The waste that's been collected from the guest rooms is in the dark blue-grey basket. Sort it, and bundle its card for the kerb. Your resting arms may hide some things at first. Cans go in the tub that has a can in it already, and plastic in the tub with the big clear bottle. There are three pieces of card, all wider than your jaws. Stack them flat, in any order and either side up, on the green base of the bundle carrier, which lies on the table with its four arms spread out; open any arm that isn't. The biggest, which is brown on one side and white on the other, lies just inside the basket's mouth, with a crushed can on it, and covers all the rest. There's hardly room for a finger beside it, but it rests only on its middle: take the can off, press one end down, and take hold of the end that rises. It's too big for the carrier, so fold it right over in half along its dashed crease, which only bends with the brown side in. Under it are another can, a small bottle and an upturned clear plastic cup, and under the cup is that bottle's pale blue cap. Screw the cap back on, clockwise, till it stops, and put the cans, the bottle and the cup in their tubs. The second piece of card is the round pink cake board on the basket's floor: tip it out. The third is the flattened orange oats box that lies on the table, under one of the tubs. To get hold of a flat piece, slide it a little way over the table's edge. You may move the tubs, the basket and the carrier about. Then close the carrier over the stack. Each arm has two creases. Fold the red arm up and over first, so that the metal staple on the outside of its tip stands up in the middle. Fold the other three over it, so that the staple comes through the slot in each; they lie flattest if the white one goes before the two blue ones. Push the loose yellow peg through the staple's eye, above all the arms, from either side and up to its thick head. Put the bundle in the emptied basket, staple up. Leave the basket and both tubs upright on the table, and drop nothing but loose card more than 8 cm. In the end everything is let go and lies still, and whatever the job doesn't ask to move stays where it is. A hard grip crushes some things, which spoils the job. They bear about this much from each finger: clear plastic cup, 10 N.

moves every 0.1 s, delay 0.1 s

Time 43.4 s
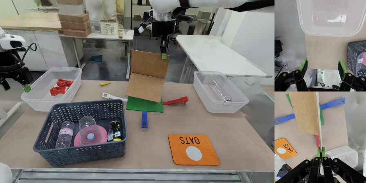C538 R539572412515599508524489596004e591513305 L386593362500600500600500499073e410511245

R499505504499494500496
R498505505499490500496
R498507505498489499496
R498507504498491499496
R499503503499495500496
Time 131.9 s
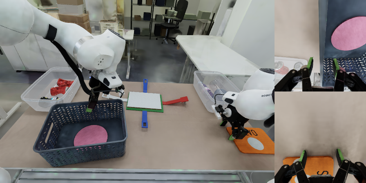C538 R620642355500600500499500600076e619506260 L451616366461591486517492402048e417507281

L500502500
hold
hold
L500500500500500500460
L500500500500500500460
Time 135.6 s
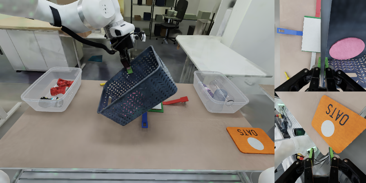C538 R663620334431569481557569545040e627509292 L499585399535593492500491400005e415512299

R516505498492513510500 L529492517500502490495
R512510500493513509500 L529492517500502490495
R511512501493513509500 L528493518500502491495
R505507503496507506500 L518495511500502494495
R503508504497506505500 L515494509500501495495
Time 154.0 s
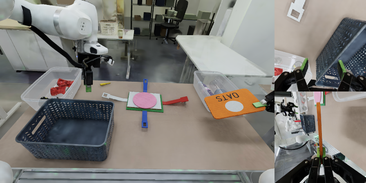C538 R623592353410543500543590500006e623506270 L447603383495596474545479413070e413508289

R468494514 L505504515498485493500
R468495513 L506505515497485493500
R468497514500501501494 L506505516497485492500
R468498514 L505504516498485492500
R468499514 L504504516498485493500
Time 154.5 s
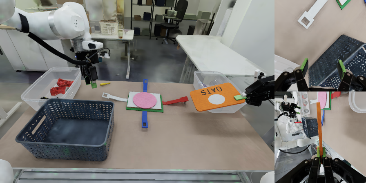C538 R607591361410543501543590499006e622506266 L450604390517594471564468430070e410510296

R469499514500501501494 L505504515497485493500
R469500514 L506504515497485492500
R468501514 L505504516498485492500
R468502514 L505504515498486493500
R469502515500501501494 L505505515498486493500
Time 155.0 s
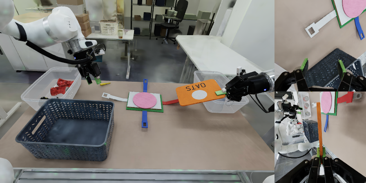C538 R591591369410543502543590499006e620506266 L453606398537589475575455452070e407511300

R469503515 L505506516498485492500
R469503515 L504505516498485492500
R469503515 L505504514497485492500
R470503516499501500494 L505504515497485493500
R469502516 L504506515498485493500
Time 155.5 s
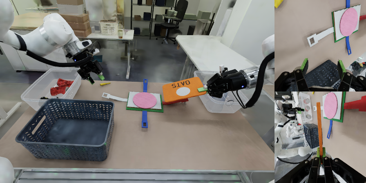C538 R575594376410543503543590498006e619505271 L456608405556582484578442476070e405512303

R469502516 L505506515498485493500
R469502516 L505504513498487493500
R470502517 L503504512498490494500
R469502516500501501494 L501502506499495497500
R469503516 L500502502
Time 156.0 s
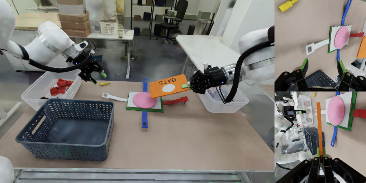C538 R559596384410544504543590498006e615505279 L458609412567574495574433496070e404513305

R469503515
R469502516
R470507515
R471511513500501501494
R477518509
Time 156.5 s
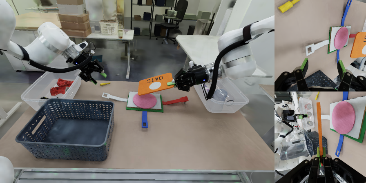C538 R543599392410544505544590497006e610506288 L458609412567574496574433496070e404513305

R484518505
R490516503
R494506502
R494505502
R495506501
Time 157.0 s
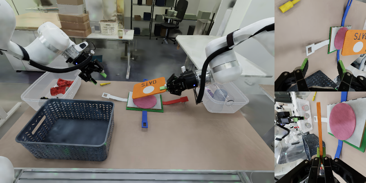C538 R537607394410544505543590497006e606507295 L458610412567574496574433496070e404513305

R494510501
R495507501
R496504501
R496504501
R495506501
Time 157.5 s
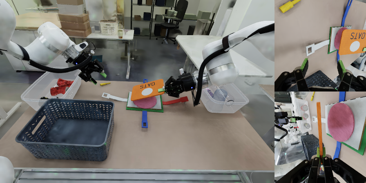C538 R535611394410544505543590497006e605508297 L458610412567574496574433496070e404513305

R495506501
R497502501
R498499501
R499498501
R499498500
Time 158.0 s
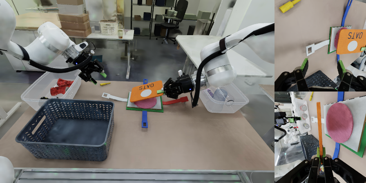C538 R534613394410543505543590497006e604509299 L458610412567574496574433496070e404513305

hold
hold
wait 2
R499505500
R498509501
R497510501
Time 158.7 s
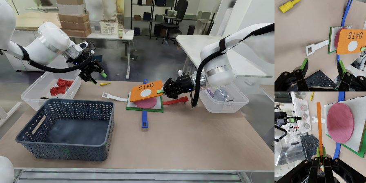C538 R534614394410543505543590497006e604509299 L458610412567574496574433496070e404513305

R498504501
R498503501
R499505501
R498508501
R497508501
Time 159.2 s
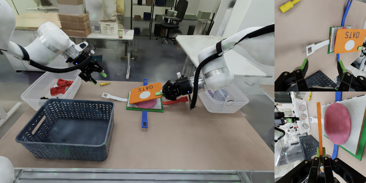C538 R533617394410543505543590497006e603510302 L458610412567574496574433496070e404513305

R498504501
hold
hold
hold
hold
R500500500500500500540
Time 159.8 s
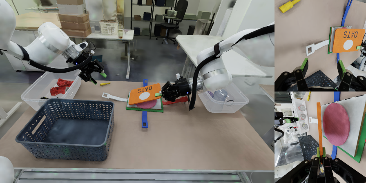C538 R532619394410543505543590497006e602510303 L458610412567574496574433496070e404513305

R500500500500500500540
R500500500500500500540
R500499500500500500540
R500499500500500500540
R500499499500500500533
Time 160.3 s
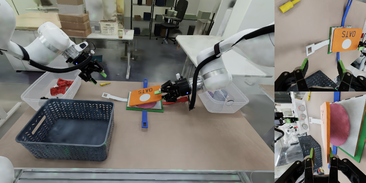C538 R532619395410543505543590497042e602510303 L458610412567574496574433496070e404513305

R500500499500500500523
R500500499500500500514
R513498499
R525496499
R532491496500498497500
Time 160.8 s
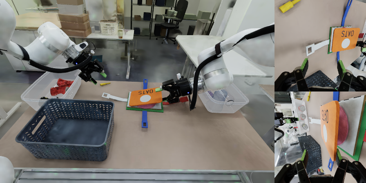C538 R535619395410543506543590497070e603510302 L458610412567574496574433496070e404513305

R529488494500496494500
R516483494500493489500
R509481495501492485500
R504480496501491483500
R503481495501492483500
